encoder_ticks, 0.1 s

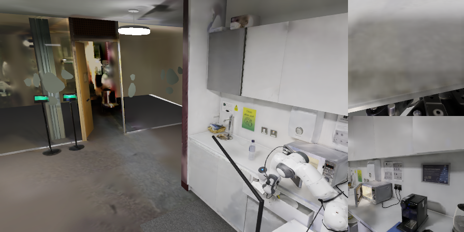R joints -72 -46 144 -115 -20 168 107, 617 -242 -126, 16 -49 -85, 98 -2 19, 9. Camera -409 1308 1060, 84 -47 -27, -49 -87 0
1224,1528,3686,742,1817,3964,3268,9

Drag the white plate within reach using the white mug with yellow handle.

1227,1510,3689,774,1819,3954,3271,0
